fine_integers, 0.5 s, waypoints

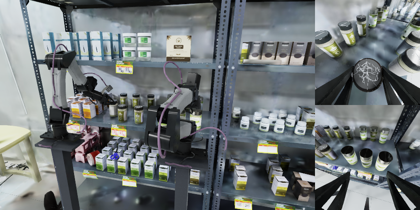R 206 -289 179, 86 20 -48, 22 -98 0, 80. L 398 211 100, 52 -71 -48, -80 -60 2, 56. Camera -730 -366 477, 93 22 -31, 23 -97 0
20606,-28871,17896,-25869,-2854,-15394,7985,39836,21143,10037,21151,-10350,12439,5591

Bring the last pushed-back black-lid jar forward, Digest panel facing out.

20605,-28871,17884,-25883,-2847,-15374,8050,40297,21933,12721,23708,-6316,14676,4218
